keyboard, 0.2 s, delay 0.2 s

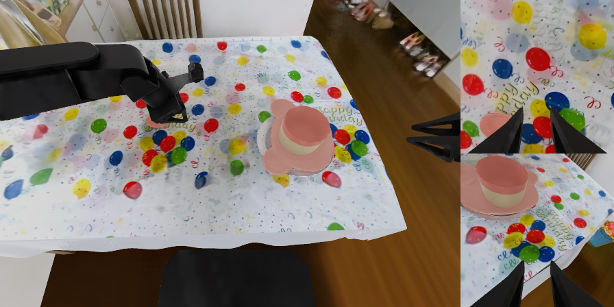R 391 350 252, -62 56 56, 51 -26 82, 29. L -121 387 338, 30 93 23, 38 11 -92, 30. Base. Camera 473, 0 86 50, 100 0 0

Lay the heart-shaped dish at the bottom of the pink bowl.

L> a17 f11 w6 i1 e2 j1 z2
